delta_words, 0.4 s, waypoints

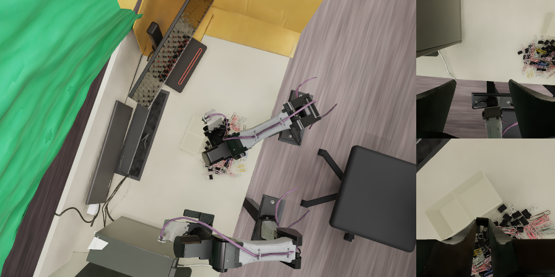R 9 1364 113, -47 68 56, 83 13 54, 19. L -38 1150 -231, -44 89 11, 25 0 97, 87. Camera 1461, 0 100 6, 100 0 0

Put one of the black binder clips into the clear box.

R left 78 down 8 near 28 tipaway 6 ccw 21 tipright 12 close 12 L right 0
